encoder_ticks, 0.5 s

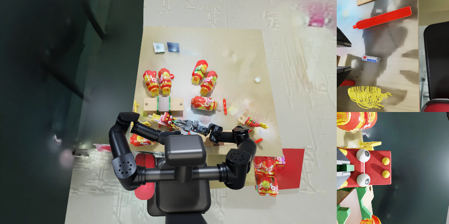R joints -39 -38 107 -72 -48 -49 5, 351 -9 136, 36 93 -8, 93 -36 0, 10. L joints -65 24 -119 -121 -52 18 -72, 243 -19 121, 22 -10 -97, 10 99 -8, 30. Camera 32 51 1326, 32 0 -95, -3 -100 -1
1603,1616,3268,1228,1506,1485,2104,10,1312,2326,699,672,1458,2258,1229,30

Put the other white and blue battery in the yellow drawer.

1603,1616,3268,1228,1506,1485,2104,0,1319,2282,648,748,1419,2214,1262,31
